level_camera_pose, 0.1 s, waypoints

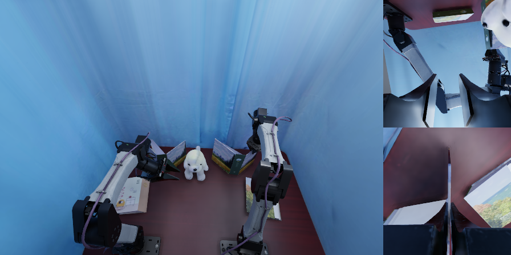R 316 716 507, 28 94 19, 62 -2 -79, 2. L -74 656 344, 72 69 -4, 16 -10 98, 31. Camera 881, -1 72 69, 100 1 0
R579679377528594519562498421002 L482664336572569496516490598031

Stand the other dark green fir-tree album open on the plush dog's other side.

R579680376531592522561499421000 L482664336573569495516491598032
